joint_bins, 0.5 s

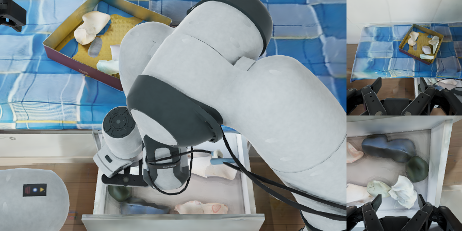R joints 68 44 -17 -131 -39 181 -82, 318 108 -149, 23 -1 -97, 6 100 0, 85. L joints 9 -64 4 -163 -3 127 12, 347 338 344, 48 0 -88, 0 -100 0, 89. Camera -199 -3 851, 57 1 -82, 2 -100 0

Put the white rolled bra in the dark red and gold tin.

133 135 124 132 128 130 132 243 128 128 128 128 128 128 128 254
